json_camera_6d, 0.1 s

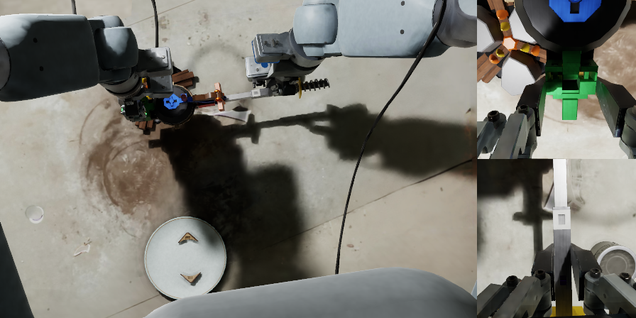R 63 -139 1135, -23 23 95, -15 -97 20, 15. L -198 -103 1114, 0 20 98, 15 97 -20, 42. Camera 1204, 0 -20 -98
{"right": {"position": [0.063, -0.139, 1.135], "rotation": [-0.962, 0.091, -0.258, -0.145, -0.969, 0.200], "gripper": 0.015}, "left": {"position": [-0.198, -0.103, 1.114], "rotation": [0.989, -0.145, 0.030, 0.148, 0.968, -0.202], "gripper": 0.042}}

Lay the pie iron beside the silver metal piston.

{"right": {"position": [0.077, -0.141, 1.134], "rotation": [-0.961, 0.080, -0.263, -0.138, -0.969, 0.208], "gripper": 0.008}, "left": {"position": [-0.200, -0.103, 1.114], "rotation": [0.989, -0.143, 0.032, 0.147, 0.969, -0.200], "gripper": 0.000}}
